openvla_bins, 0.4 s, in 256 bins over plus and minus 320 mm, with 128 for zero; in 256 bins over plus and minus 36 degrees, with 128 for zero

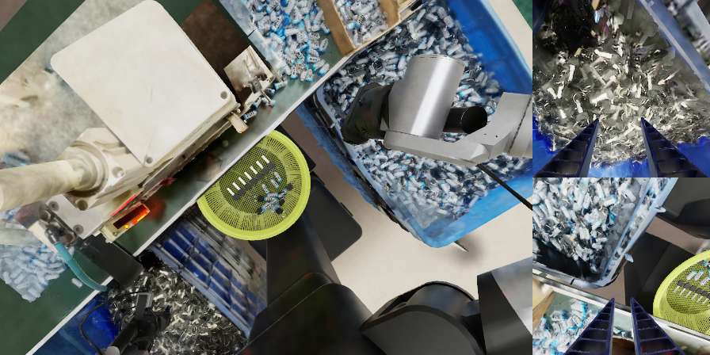R 183 -141 649, 0 -17 98, -38 91 16, 22. L -370 450 982, -1 -10 99, 100 4 1, 54. Camera 756, 0 17 -99

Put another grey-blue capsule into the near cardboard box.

121 136 135 118 132 143 52 128 128 128 128 128 128 136
